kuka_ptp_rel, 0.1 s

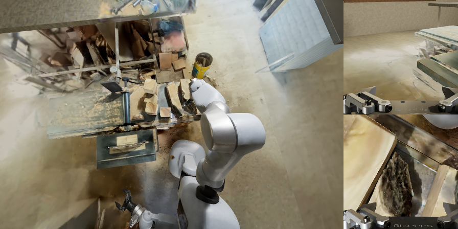R joints -85 -56 -37 101 -38 31 28, 133 -652 164, 0 1 -100, 66 75 1, 102. L joints 85 -77 -33 -116 -11 27 6, 538 209 99, 94 -17 -29, -18 -98 0, 102. Camera 233 -394 968, 3 -15 -99, -97 -22 0

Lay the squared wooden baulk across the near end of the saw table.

R: PTP_REL {A1 -0.94, A2 -0.01, A3 -2.16, A4 -1.09, A5 1.67, A6 0.65, A7 2.10}
R: GRIP(101.8)
